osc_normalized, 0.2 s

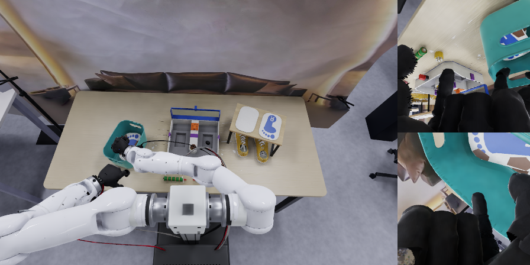R 404 362 155, 35 12 -93, -66 -67 -34, 33, tips -46 -124 197, -25 -162 197, -42 -128 96, -29 -131 86, -8 -124 84. L 206 332 180, -12 -40 -91, 96 -28 -1, 39, tips -22 127 203, -14 172 189, -28 134 93, -16 135 89, 2 128 78. Camera -147 -24 1279, 49 -2 -87, -2 -100 1

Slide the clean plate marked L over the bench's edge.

[-0.047, -0.044, 0.146, 0.000, 0.000, 0.000, 0.23, 0.000, 0.000, 0.000, 0.000, 0.000, 0.000, 0.000, 0.000, 0.000, 0.000, 0.000, 0.000, 0.000, 0.000, 0.000, 0.000, 0.000, 0.000, 0.000, 0.000, 0.000, 0.21, 0.000, 0.000, 0.000, 0.000, 0.000, 0.000, 0.000, 0.000, 0.000, 0.000, 0.000, 0.000, 0.000, 0.000, 0.000]
